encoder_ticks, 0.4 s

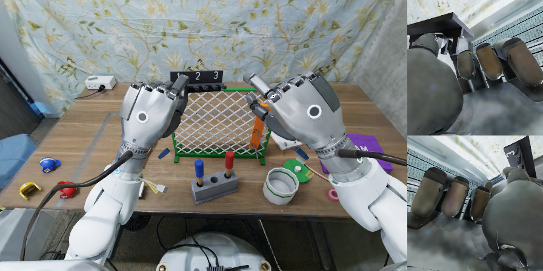R joints -94 -10 10 -145 -100 28 -39, 367 -63 399, 90 40 -15, -9 -18 -98, 25, tips -51 -143 234, -51 -179 236, -22 -139 139, -2 -145 134, 13 -153 126. L joints 89 9 5 -133 105 -8 49, 411 64 376, 94 -31 -13, 14 -1 99, 1, tips -45 164 212, -47 176 213, -21 151 135, -3 156 125, 14 163 110. Camera 24 20 630, 69 2 -73, 1 -100 -2
981,1939,2165,397,916,2363,1609,25,-51,-143,234,-51,-179,236,-22,-139,139,-2,-145,134,13,-153,126,3058,2149,2106,537,3238,1963,2603,1,-45,164,212,-47,176,213,-21,151,135,-3,156,125,14,163,110

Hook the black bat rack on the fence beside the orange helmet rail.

1000,2047,2003,486,890,2288,1546,24,-51,-143,234,-51,-179,236,-22,-139,139,-2,-145,134,13,-153,126,3007,2147,2187,532,3325,2002,2610,0,-45,164,212,-47,176,213,-21,151,135,-3,156,125,14,163,110
